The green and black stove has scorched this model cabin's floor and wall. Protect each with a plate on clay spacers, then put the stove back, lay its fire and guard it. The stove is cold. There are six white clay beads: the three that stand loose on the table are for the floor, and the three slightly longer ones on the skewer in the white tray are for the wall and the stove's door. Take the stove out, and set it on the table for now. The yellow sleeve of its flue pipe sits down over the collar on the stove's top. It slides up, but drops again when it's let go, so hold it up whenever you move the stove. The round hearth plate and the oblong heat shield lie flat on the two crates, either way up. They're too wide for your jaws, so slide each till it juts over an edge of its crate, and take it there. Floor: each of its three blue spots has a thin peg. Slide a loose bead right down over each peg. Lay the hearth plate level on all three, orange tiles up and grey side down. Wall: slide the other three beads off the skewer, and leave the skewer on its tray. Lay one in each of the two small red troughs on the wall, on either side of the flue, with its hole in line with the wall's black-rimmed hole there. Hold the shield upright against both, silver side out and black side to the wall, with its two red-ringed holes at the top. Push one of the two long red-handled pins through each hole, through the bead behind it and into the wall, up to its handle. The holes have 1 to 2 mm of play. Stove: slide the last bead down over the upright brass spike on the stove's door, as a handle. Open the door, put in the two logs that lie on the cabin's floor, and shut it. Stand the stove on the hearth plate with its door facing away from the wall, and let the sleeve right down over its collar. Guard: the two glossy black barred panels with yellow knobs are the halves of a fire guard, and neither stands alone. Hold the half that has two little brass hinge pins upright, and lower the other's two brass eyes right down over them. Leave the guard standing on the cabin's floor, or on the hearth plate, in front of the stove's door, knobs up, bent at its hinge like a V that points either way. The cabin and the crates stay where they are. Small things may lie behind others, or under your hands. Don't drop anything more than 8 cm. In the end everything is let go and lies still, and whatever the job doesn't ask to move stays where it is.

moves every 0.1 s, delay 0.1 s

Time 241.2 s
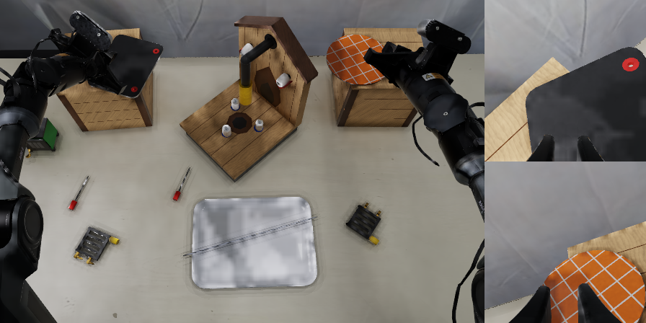C563 R567643378493535593591541492016 L433663392521557579573545448013

R491488484510512519505 L514496463511500521506
R492490485510511520500 L512498462511500521505
R492491488510510520506 L509500463511499522507
R491492490510509519500 L506502463511498522505
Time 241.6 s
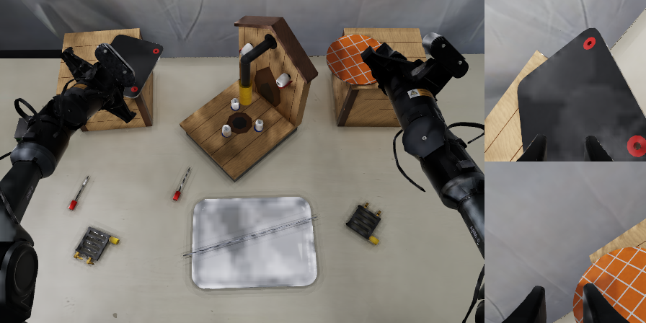C563 R563639373498525597576563485022 L438663379508551585559566454021

R491494492510509519505 L503504466511496522508
R492495493510508520500 L501505467510495522506
R492499496510508521500 L499506471510493520500
R492501498510508521500 L498507473510493520500
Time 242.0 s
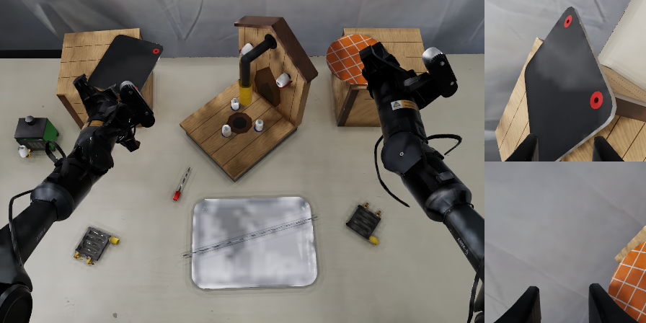C563 R560637371503514599558580486026 L440665367493542591540584464028

R491506502509508520500 L501508479510493520500
R490512505508508520500 L504509484509494521500
R489520508507508521500 L514513493510496521500
R489525510506508521500 L522520500509498521500
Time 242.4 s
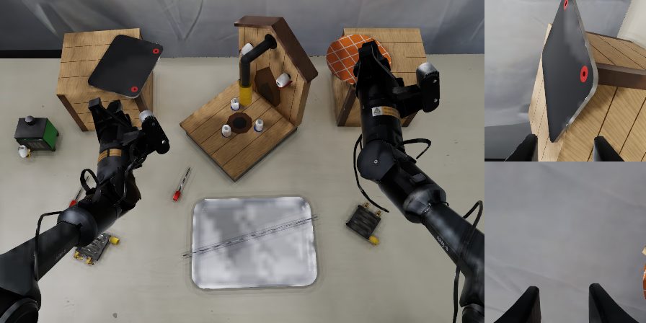C563 R555639373510506599537592491026 L441668362479527594521595477028

R489533514505509521500 L524521504507500516500
R489537517505510521500 L523518505505502512500
R489545520505511519500 L515510504503502507500
R491553521504511518500 L509503503503502503500
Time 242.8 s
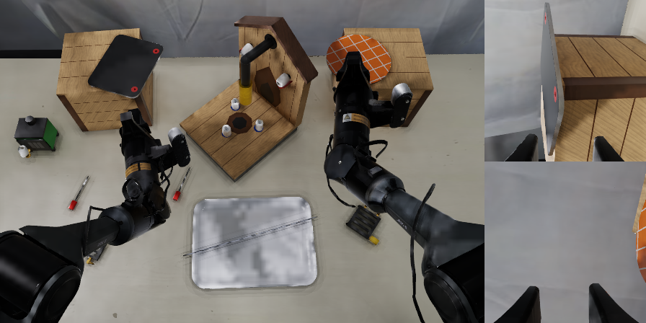C563 R551652378519506598513599492026 L448675363476519595505598481028

R494557519502511514500 L505499503
R497557517501510512500 L504498502
R500545512500508508500 L504500502
R501533508500506505500 L504500502
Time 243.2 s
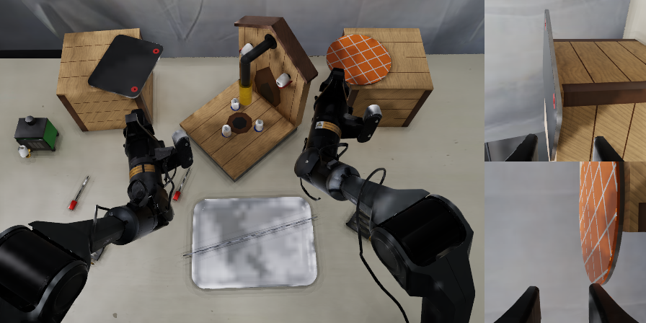C563 R549672384530510595498600490026 L448674363476517596504598483028

R501516504501503502500 L503500502
R501505502 L503500502
L504500502
L503500502
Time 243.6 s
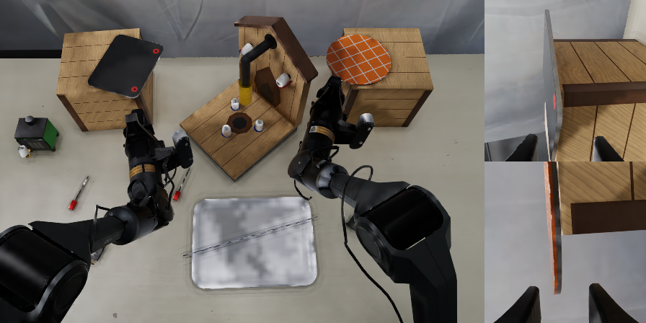C563 R549676384532511594495599490026 L448674363476517596504598483028

L503500502
L503500502
L503501502
L503500502
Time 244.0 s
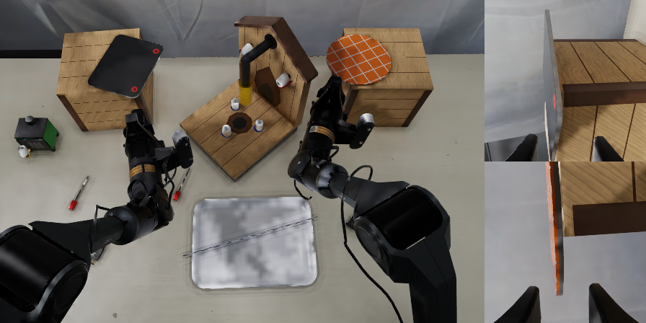C563 R550676384532510594495599491026 L448674363476517596504598483028

L503500501
L502500501
L503500501
L503500501
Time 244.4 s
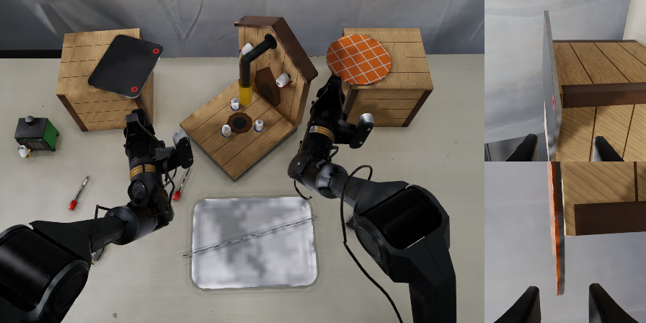C563 R550676384532510594496600491026 L448674363476517596504599483028

L503500501
R502499509502499500500 L504500510501500500500
R504499518504498499500 L505500519502499500500
R508498526506497498500 L505499527503498500500
R510498530507497498500 L504499530504498501500
R509498525505498498500 L502500531504497502500
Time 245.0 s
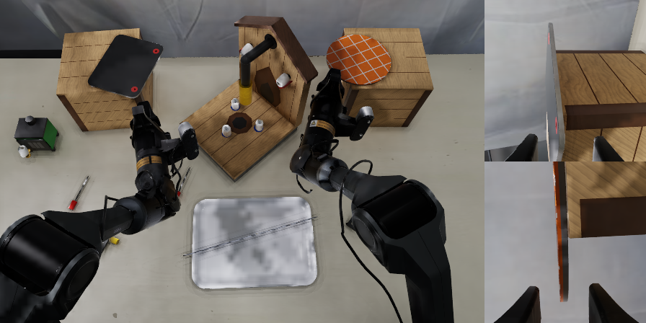C563 R550676392529504596498600497026 L451675370476515596505599486028

R507498519503498499500 L501500531504497502500
R505498513 L501499528503497502500
R504499511 L500499525503497501500
R503502507 L499499516
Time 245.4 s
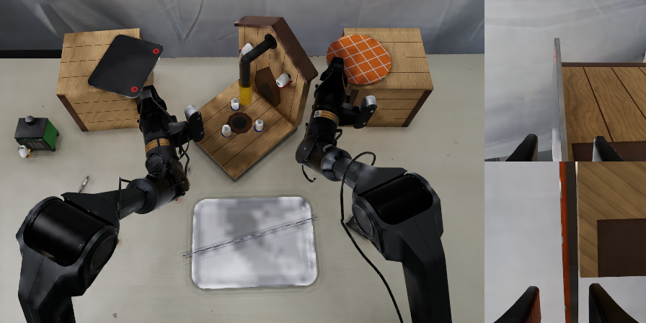C563 R552674397528499596499600501027 L453675380473510596503599491028

R502504504 L498501507
R501504502 L497501502
R501503501 L496501501
R501503501499500500473 L496500501
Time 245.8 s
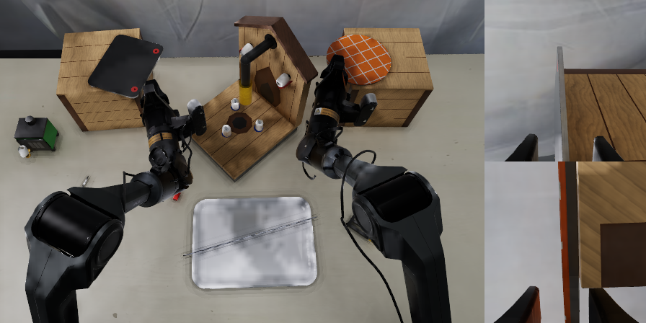C563 R552675398528499596498600501027 L453675382473509596503600491028

R501503501499500500473 L496500501
R501502501499500500486 L496500501
R501500501499500500495 L496500501
R501500501499500500495 L496500501
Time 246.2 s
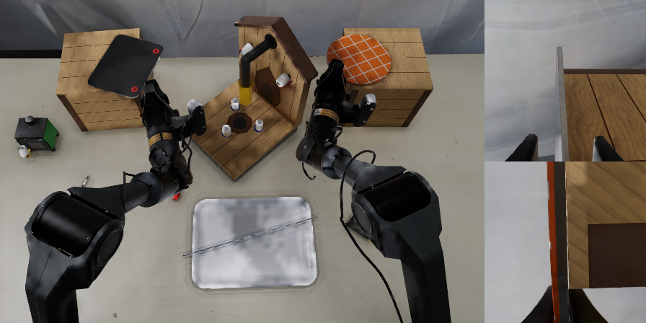C563 R552676398528500596499600501005 L453675382473509596503600491028

R501499501499500500495 L497500501
R501499501
R501500501
hold
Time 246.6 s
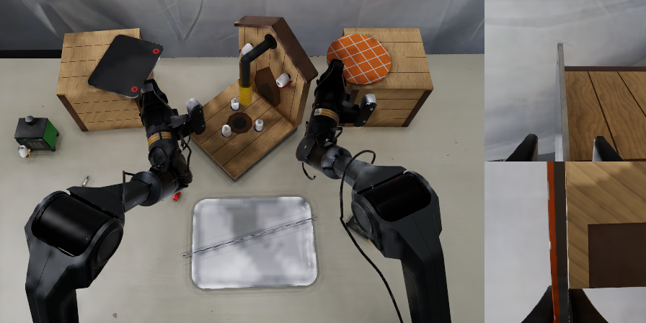C563 R552676398528500596499600501005 L452675382472509596503600491028

hold
R501491498
R500483496498500500495
R497474483497499501495
R494466470497498502495
R491456461501494501495
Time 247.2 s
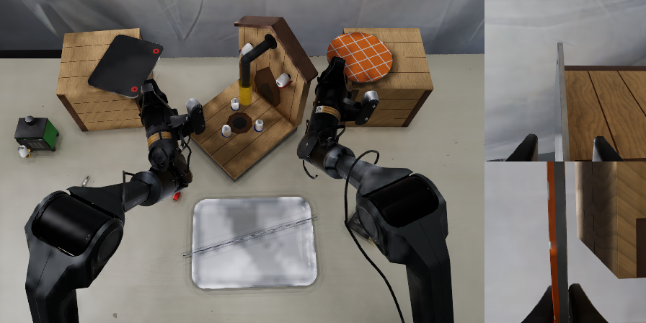C563 R551669394527502596497600498005 L452675382472509595503600491028

R490450458506491501495
R491448454509487500495
R490448450511485500495
R490454444511482500495
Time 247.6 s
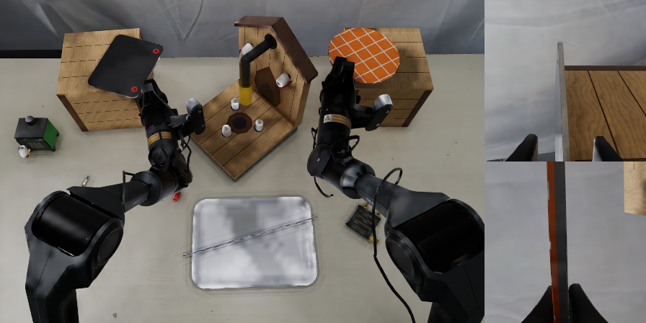C563 R548654380514497599496600504005 L452675382472509595503600491028

R489460439511481500495
R488473435508479500495
R487483433506477499495
R485498436503476499495
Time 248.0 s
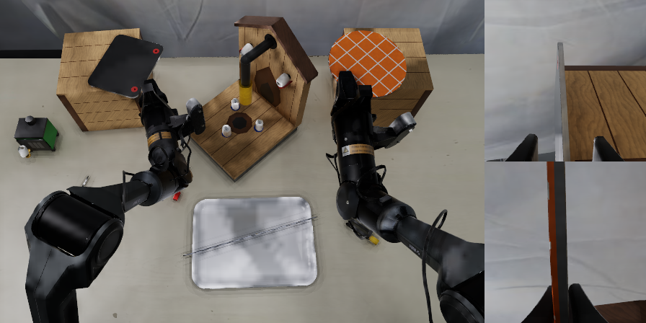C563 R545644360491488599494599511005 L452675382472509595503600491028

R484509439501476498495
R483519445497477498495
R482525449495478498495
R481531456492479498495
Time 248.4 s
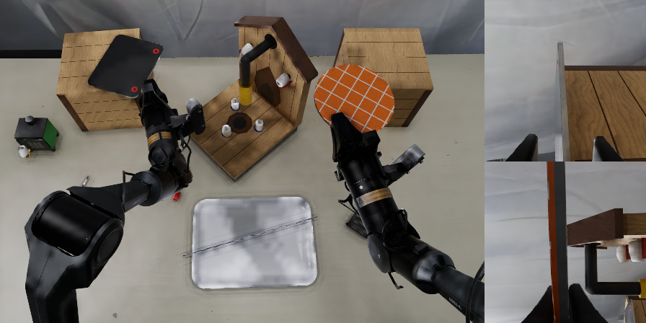C563 R539650341464493593494600505005 L452675382472509595503600491028

R480534461491479497495
R478535469489480497495
R477535475488481497495
R474537488488482496495
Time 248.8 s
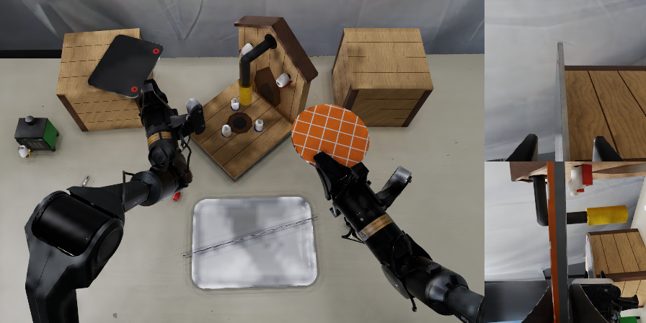C563 R532661330443506582498600492005 L452675382472509595503600491028

R472541498486482495495
R469539517489483494495
R466533533492483494495
R467528546497486494495
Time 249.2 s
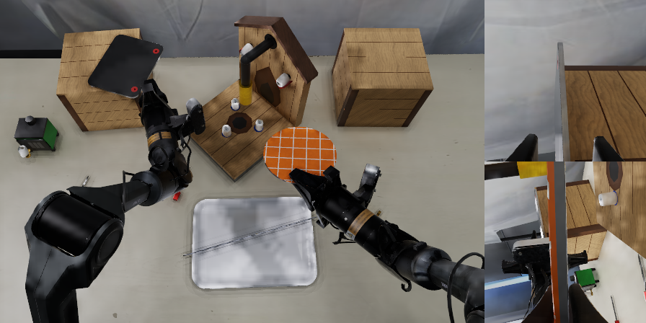C563 R521676333429522567509597478005 L452675382472509595503600491028

R469526552500488495495
R472524553503491495495
R475522553505493496495
R481516542505495497495
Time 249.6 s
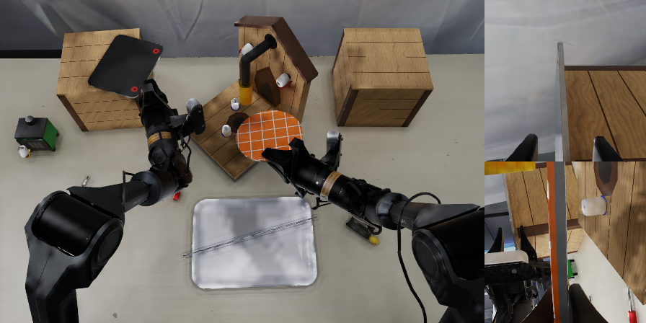C563 R510685351422525557517597481005 L452675382472509595503600491028

R486511531504496498495
R492505516503498499495
R497501508
R500499503
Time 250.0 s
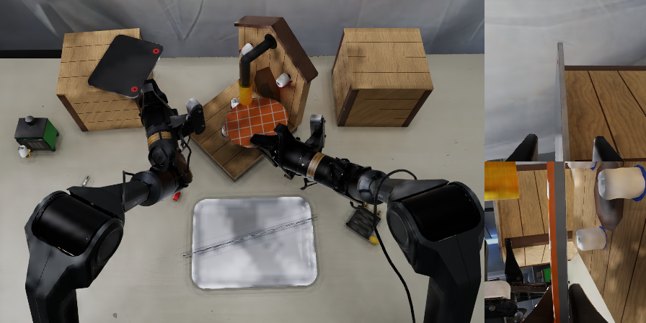C563 R506689358420524555519597485005 L452675382472509595503600491028

R500497502
R500497502
R500497502
R500497502
R500496502
R500496502
R500497501
R500497501
R501497501
R500497501
R493498507 L498500507501500501500
R486500512502501502495 L496500514502500501500
R480502517503501503495 L494499520503500501500
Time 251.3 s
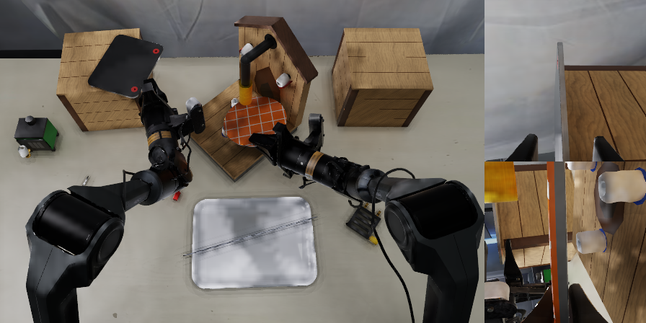C563 R504689359419524554519597486005 L451675384471509595503600492028

R479503519503501504495 L494498523504500502500
R483504516503501503495 L496498523504501502500
R488504512502502502495 L497498522504501502500
R494505508502502502495 L498498517503501501500
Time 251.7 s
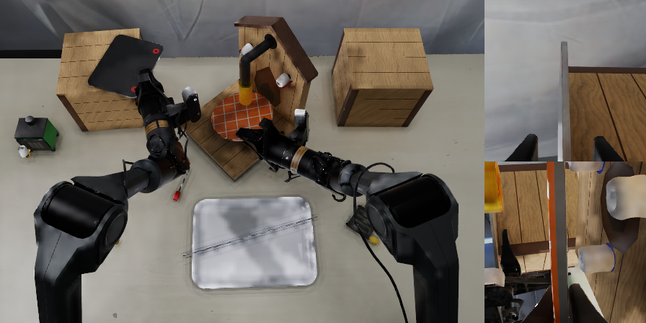C563 R498692364419521555516598487005 L448675391470504595502600496028

R498506505 L500498512
R500504503 L501499509
R501503501 L501499508
R501503501499501500514 L502500506
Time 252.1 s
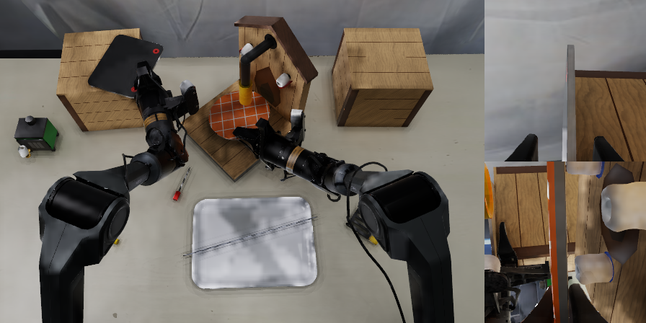C563 R497693365419519555515598489005 L447675395469502595502600499028

R501504501499501500505 L503501503
R501505501499501500506 L504502502
R501504501 L505502501
R501503501 L504502501499503501471
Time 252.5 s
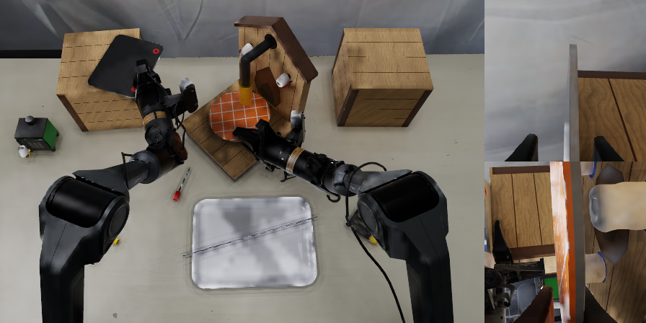C563 R497695365419520555516598488013 L447675395469502595502600499028

R501502501 L504501501499503501471
R500502501 L504502501499502500486
R500501501 L504502501
R500500501501501501508 L504501501
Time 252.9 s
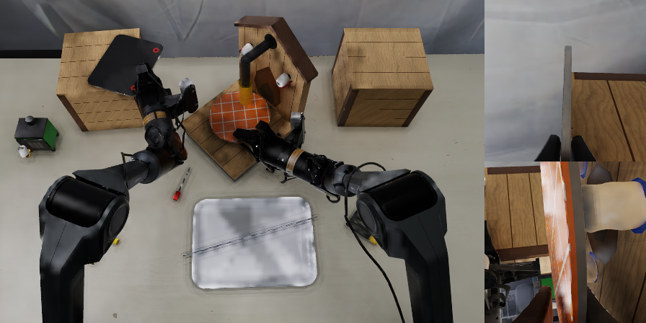C563 R497696365419520555516598488013 L447675395469502595502600498004

R500499501501501501508 L503501501
R500498501501501501505 L503501500
L504501500
L504501500
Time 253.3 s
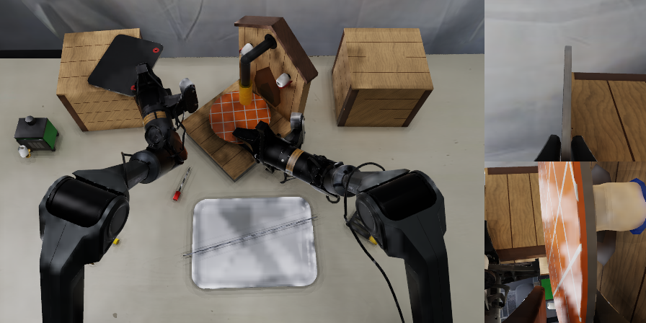C563 R497696365419520555516598488021 L447675395469502595502600498004

L503501500
L503493499
L504484498498502500496
L508476486497507499496
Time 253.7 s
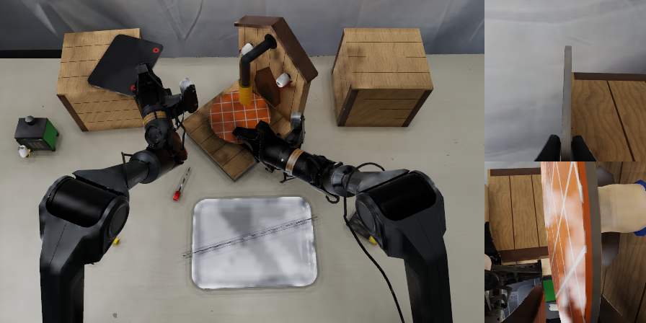C563 R497696365419519556515598489021 L447674395470503595501600497004

L510468475496510498496
R508501495499500499500 L514465461501515497496
R515501489498500498500 L519466454505520496496
R523501484497500497500 L523471451507523494496
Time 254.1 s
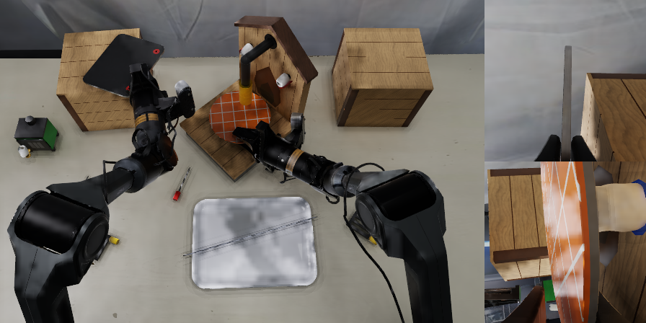C563 R498696364420520556516598488021 L450665385482506598504600495004

R527498482498500496500 L527474452507524493496
R528489480501499496500 L528476452507524491496
R528481478504498495500 L528476453506523491496
R523468478511496493500 L529478452505523490496
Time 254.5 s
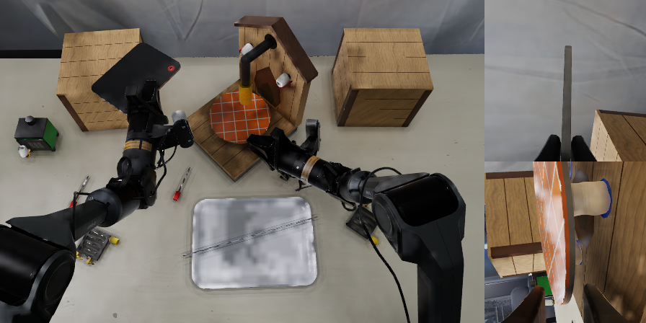C563 R507694359421523556519597487021 L459660369509502600512599497004

R518459478516495491500 L531480452503523491496
R515457477519494490500 L532483451502524491496
R514459476520494489500 L532485450501524491496
R514465475520495488500 L532487449499524491496
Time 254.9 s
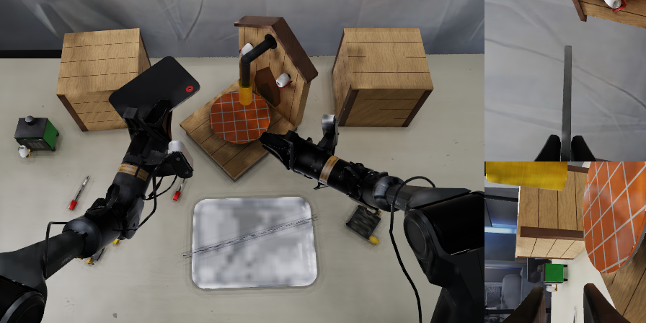C563 R512679352419519556528596508021 L468655354533499594521598494004

R514468475520495488500 L532488448498524492496
R513472475520495488505 L532490447497524493496
R513474475520496487505 L532493446496524494496
R512477474520496487500 L531497444494525496496
